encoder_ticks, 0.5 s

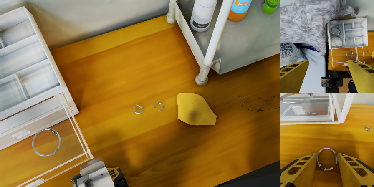R joints 79 105 39 -6 52 66, 186 41 12, 81 4 -58, 5 -100 0, 47. L joints 12 78 99 -83 7 10, 282 268 310, 47 -2 -88, -1 -100 2, 94. Camera 68 1 743, 32 -14 -94, -39 -92 0
2944,3237,2495,1983,2642,2799,47,2184,2932,3170,1100,2130,2166,94

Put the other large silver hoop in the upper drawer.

2931,3179,2408,2029,2623,2770,43,2184,2932,3170,1100,2130,2166,94
